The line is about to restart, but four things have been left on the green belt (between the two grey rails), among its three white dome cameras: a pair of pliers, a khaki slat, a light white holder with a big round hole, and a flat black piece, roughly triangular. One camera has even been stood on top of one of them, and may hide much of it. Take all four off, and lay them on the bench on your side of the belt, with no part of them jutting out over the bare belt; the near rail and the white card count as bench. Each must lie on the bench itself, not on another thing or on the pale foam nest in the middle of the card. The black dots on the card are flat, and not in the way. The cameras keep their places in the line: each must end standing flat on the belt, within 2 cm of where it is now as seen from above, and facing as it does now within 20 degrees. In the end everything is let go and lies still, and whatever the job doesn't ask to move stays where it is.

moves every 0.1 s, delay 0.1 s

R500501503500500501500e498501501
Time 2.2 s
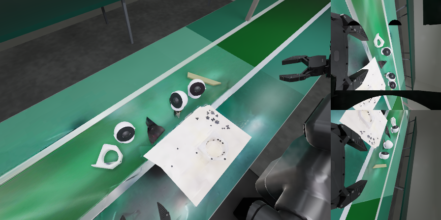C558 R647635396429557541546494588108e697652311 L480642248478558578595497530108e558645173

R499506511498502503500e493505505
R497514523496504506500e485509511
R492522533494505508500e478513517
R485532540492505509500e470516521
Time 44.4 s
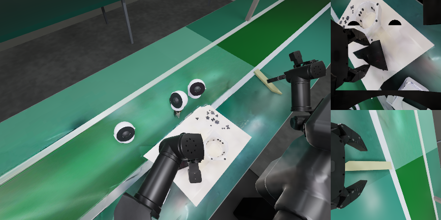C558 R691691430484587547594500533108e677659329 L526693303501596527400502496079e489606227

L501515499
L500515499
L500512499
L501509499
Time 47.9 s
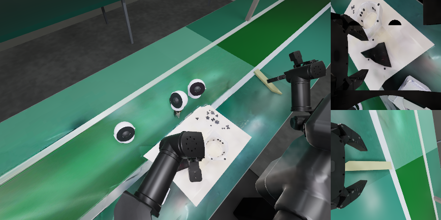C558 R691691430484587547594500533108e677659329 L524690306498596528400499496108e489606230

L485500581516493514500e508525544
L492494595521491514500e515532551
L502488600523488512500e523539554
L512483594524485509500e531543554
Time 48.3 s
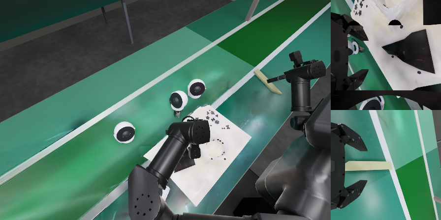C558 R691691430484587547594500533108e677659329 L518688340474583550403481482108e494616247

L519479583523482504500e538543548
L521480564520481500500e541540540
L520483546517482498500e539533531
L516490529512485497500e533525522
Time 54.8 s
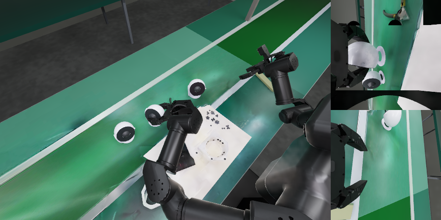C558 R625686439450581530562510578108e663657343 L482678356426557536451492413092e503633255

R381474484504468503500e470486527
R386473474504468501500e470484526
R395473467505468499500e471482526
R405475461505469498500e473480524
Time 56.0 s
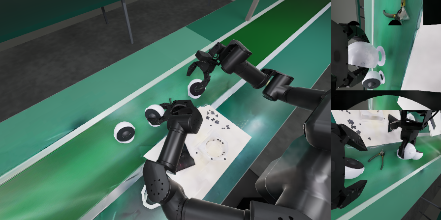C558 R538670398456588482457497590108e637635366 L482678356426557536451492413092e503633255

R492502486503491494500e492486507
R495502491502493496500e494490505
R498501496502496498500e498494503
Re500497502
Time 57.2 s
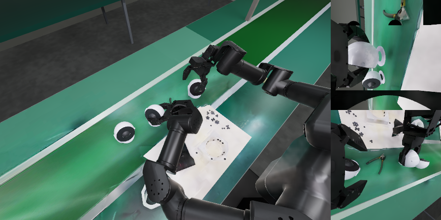C558 R536671393463591481447496585108e633631369 L482678356426557536451492413092e503633255

R487541472507478489500e477500492
R488550466509473486500e472499490
R493546470509474487500e474498490
R498531481507482490500e482498493
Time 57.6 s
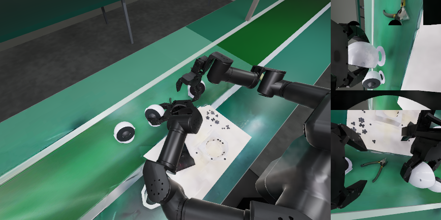C558 R531687383482597483424498565108e626630366 L482678356426557536451492413092e503633255

R501513493503493495500e492499497
R500503498
hold
hold
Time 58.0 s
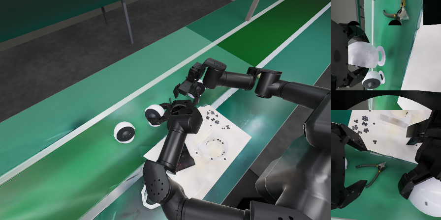C558 R531692380490598486417500556108e622630365 L482678356426557536451492413092e503633255

hold
R501506500500499500460
R501512500500499500460
R502512500500499500460
R502512498499499500460e502496503
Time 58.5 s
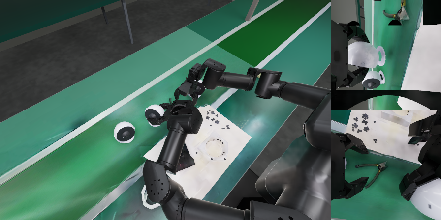C558 R531695380490599486417500556074e623630365 L482678356426557536451492413092e503633255

R501513499499500500464e501495504
R503512503501500499474
R502511502501500499485
R501510500500500500495
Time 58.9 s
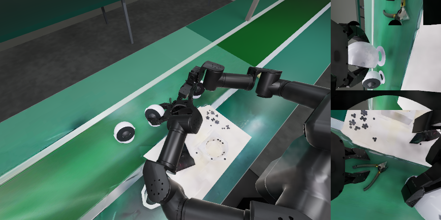C558 R532699380490598485417500555041e623630365 L482678356426557536451492413092e503633255

R501508499500500500460
R501504498500500500461
R500501499500500500470
R501502499500500499487
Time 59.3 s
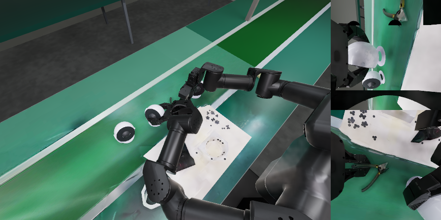C558 R532701380490598486417499555013e623630365 L482678356426557536451492413092e503633255

R501502500500500499487
R501502500500500499487
R501496500
R501490500
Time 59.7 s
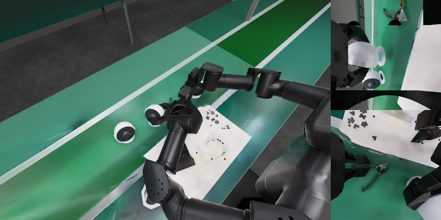C558 R532701380491599486417500555013e623630365 L482678356426557536451492413092e503633255

R500490500e502491507
R498487501e502488508
R499484502
R498481502
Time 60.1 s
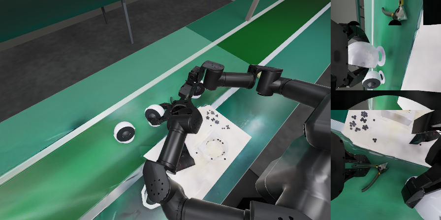C558 R532698379491599485417501556013e623628367 L482678356426557536451492413092e503633255

R498484501
R498490501
R498495501
R499497501
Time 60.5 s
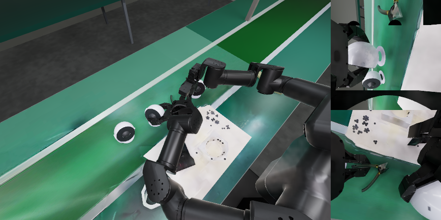C558 R532694380491599486417501555013e623626368 L482678356426557536451492413092e503633255

R499497501
R499497501
R499497500
R499497500
R499498500
hold
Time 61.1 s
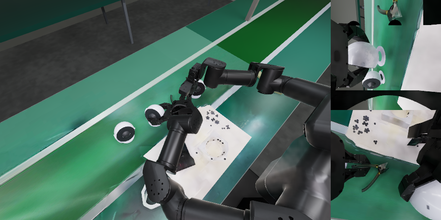C558 R532693380491599486417500555013e623626368 L482678356426557536451492413092e503633255

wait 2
R501500500500499501490e503500501
R506499499500495501490e508501503
R513499497500490501490e515501506
R521500495500486501490e523501508
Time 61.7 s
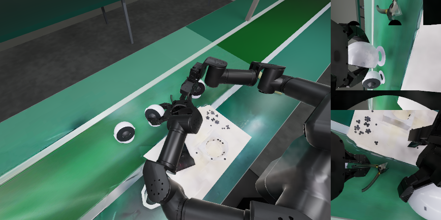C558 R533692379490598485414499551013e626626369 L482678356426557536451492413092e503633255

R528500492501483501490e530501510
R536500489501479501490e536500511
R543499485501476501490e540498510
R551499483501474500490e544496509
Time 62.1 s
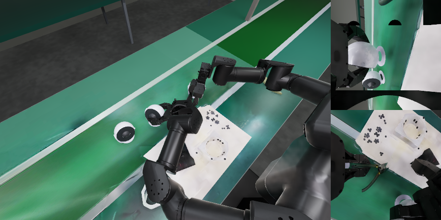C558 R547691375493598484403497522013e640625373 L482678356426557536451492413092e503633255

R557498479501472500490e547494508
R562498476502471499490e548491506
R566497474501471499490e548489503
R568496471500471498490e547487501
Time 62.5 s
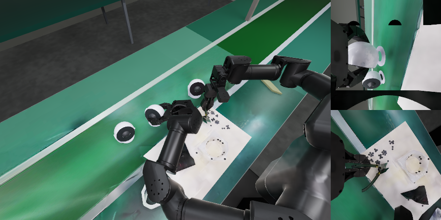C558 R567689367499599485401497486013e656622375 L482678356426557536451492413092e503633255

R568495473501472498490e544486498
R565494472500473498490e541485497
R561493474499476498490e536485496
R554493478499479498490e531485495
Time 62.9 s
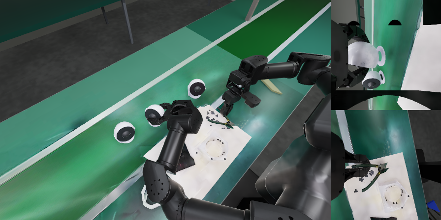C558 R593686356507599486414499449013e672617375 L482678356426557536451492413092e503633255

R545494481499482498490e524487495
R533495485499487498490e517490496
R521498490499493499490e511494497
R509500495500497500490e505498498
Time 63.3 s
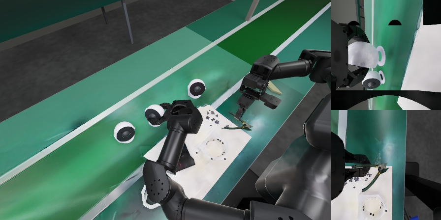C558 R610684349512599488428500431013e681612373 L482678356426557536451492413092e503633255

R503500498
R501500498
R501501498
R501501498
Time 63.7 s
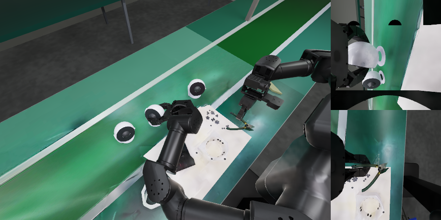C558 R610684349512599488428500430013e682612373 L482678356426557536451492413092e503633255

R501500498
R501500499
hold
R501506500
R500512500
R501510499
R501510499
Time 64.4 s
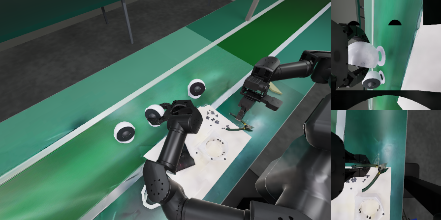C558 R610687349512599488428500430013e682612373 L482678356426557536451492413092e503633255

R500513500
R500516499e495498503
R500513498e495497503
R500512502
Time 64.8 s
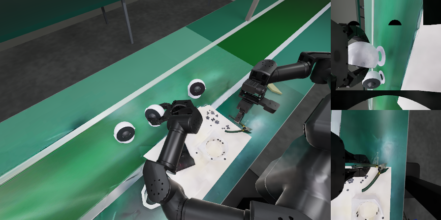C558 R610692348512599488428500430013e681613373 L482678356426557536451492413092e503633255

R500513502
R500515500
R501513499
R501510499
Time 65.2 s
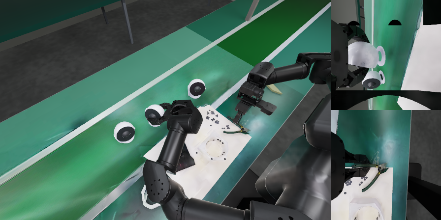C558 R610697349512599488428500430013e680614373 L482678356426557536451492413092e503633255

R500508499
R500505499499500499525
R500503499499500499525e497497502
R501503499500500500522e498496502
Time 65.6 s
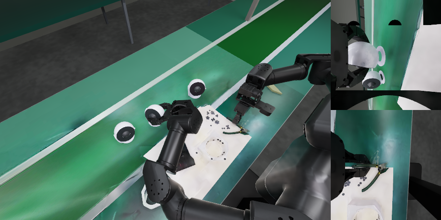C558 R610699349512598487428500430027e680615373 L482678356426557536451492413092e503633255

R501502500500500500510
hold
hold
hold
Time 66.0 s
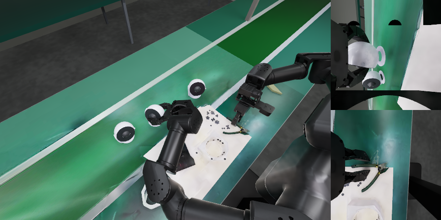C558 R610699349512598487428500430037e680614373 L482678356426557536451492413092e503633255

hold
R501495500
R501489500
R499488501
R498490502
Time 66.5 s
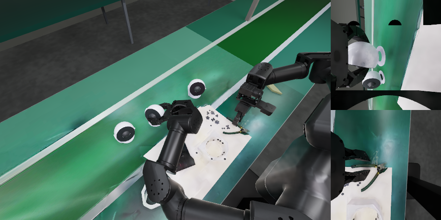C558 R611697348513598487428500430037e680613373 L482678356426557536451492413092e503633255

R498491501
R498487501
R498484502
R498484502
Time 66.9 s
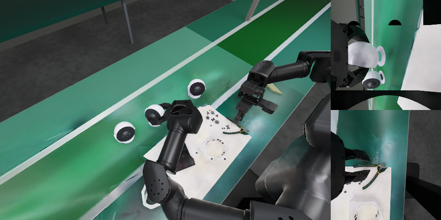C558 R611693348513598487428500430037e680612374 L482678356426557536451492413092e503633255

R498485502
R499484502e501487503
R499485502e501487503
R499491502
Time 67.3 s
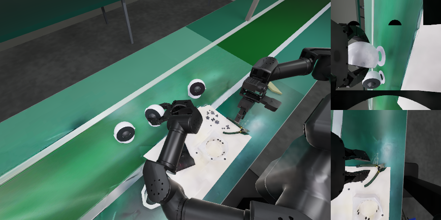C558 R611687348512598487428500430037e681609374 L482678356426557536451492413092e503633255

R499496501
hold
hold
L510502512500503500490e504500508
L536507540500513500490e512500525
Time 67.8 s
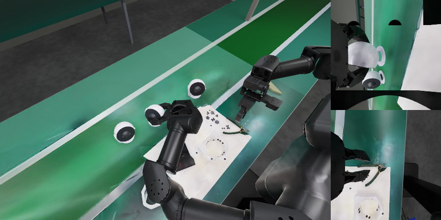C558 R610686348512598487428500430037e681607374 L482678357427557536450492414092e504633257

L568510570501523500490e523498543
L586509579500528500490e530495551
L583506567499526501490e530492546
L556502542500517502490e521493530
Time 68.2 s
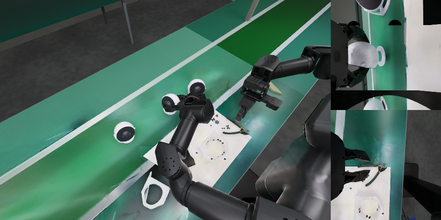C558 R610686349512598487428500430037e681607374 L515683385446558560422493437092e513632272

L521501517500507502490e509496512
L501500503
L498499500
hold
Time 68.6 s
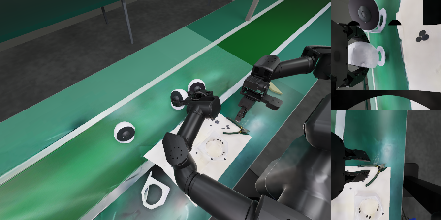C558 R610686349512598487428500430037e681607374 L520683389449558564419491442092e517631277

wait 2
L500502501
L500505501
L500511500
L501515500
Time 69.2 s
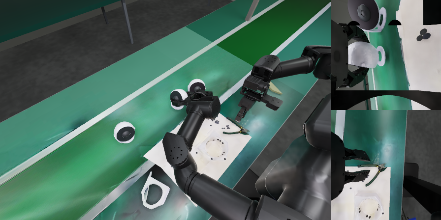C558 R610686349512598487428500430037e681607374 L519684390448557564419491442092e517631277

L502515499
L502511500
L502508500
L501504500500500500517
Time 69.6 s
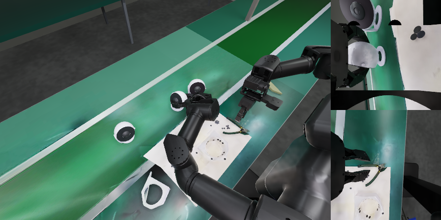C558 R610686349512598487428500430037e681607374 L519689390448557564419491442092e518633277

L502502500500500500517
L501501500500500500515
L501502500500500499508
L501502500
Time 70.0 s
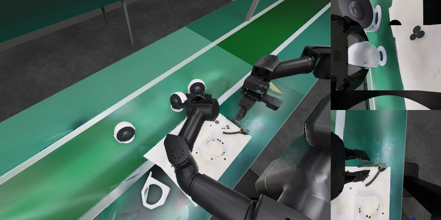C558 R610686349512598487428500430037e681607374 L520689390448557564419491442107e518633277

L501502499
L501502499
hold
L503498496
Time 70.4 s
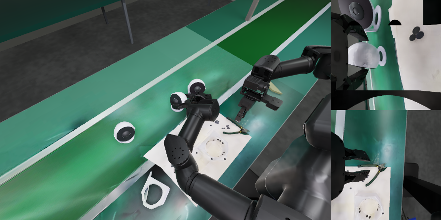C558 R610686349512598487428500430037e681607374 L520689390448557564419491442108e518633277

L505495493
L508492492
L509491492
L509492491
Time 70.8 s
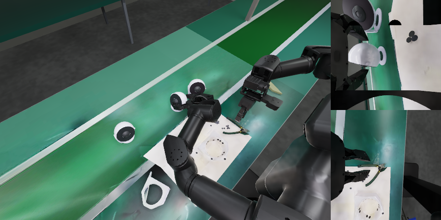C558 R610686349512598487428500430037e681607374 L522686387448557564419491442108e517633276

L506495493
L506494493
L508492492
L509491491
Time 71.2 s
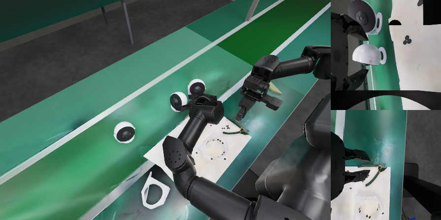C558 R610686349512598487428500430037e681607374 L524683383448557564419491442108e516633274

L507495494e496495499
L506494494e496494500
L506490493
L507489492
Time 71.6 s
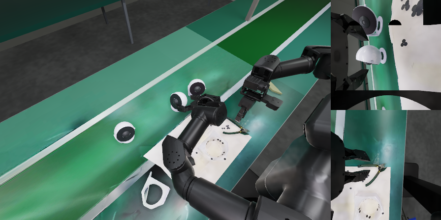C558 R610686349512598487428500430037e681607374 L527681380448557563419491442108e514632273

L505492495
L503489498
L502486499
L502483499
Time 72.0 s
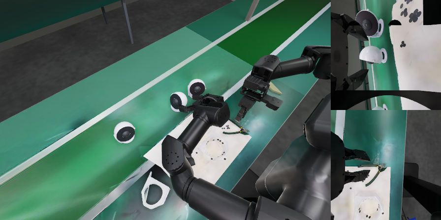C558 R610686349512598487428500430037e681607374 L529678379448558563419492442108e513631273

L501488499
L500494500
hold
hold
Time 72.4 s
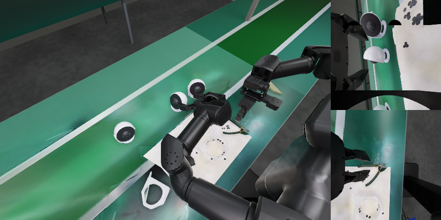C558 R610686349512598487428500430037e681607374 L529674378448557564419492442108e513630273

hold
hold
hold
hold
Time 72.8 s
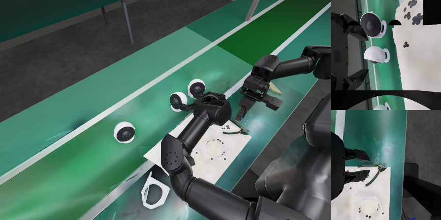C558 R610686349512598487428500430037e681607374 L529674378448557564419492442108e513630273

hold
hold
hold
hold
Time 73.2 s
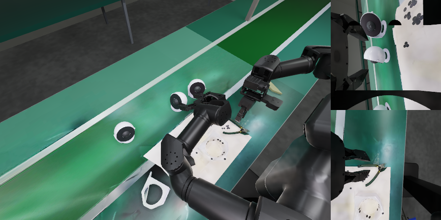C558 R610686349512598487428500430037e681607374 L529674378448557564419492442108e513630273

hold
hold
hold
hold
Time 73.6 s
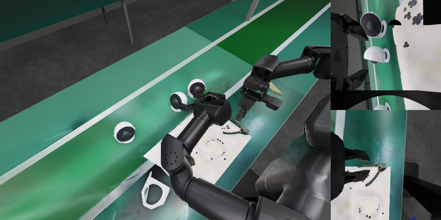C558 R610686349512598487428500430037e681607374 L529674378448557564419492442108e513630273

done
